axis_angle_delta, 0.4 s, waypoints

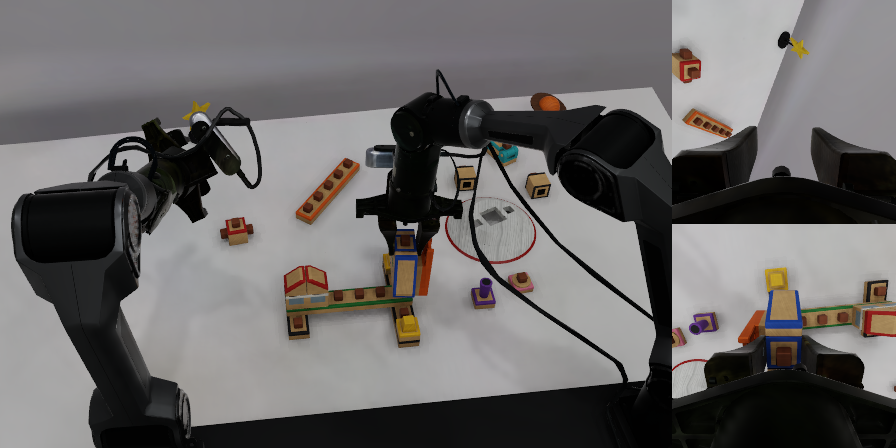R 292 -33 145, -5 3 -100, 10 99 3, 31. L 404 259 237, 84 -19 -50, 54 37 76, 43. Camera -489 151 1047, 68 -7 -73, -11 -99 0

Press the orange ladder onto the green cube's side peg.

right position: 0.2 -0.3 -2.1; rotation: -0.34 -0.46 0.82 6.4; gripper: 0.0
left rotation: 0.39 0.57 0.72 0.1; gripper: 4.4
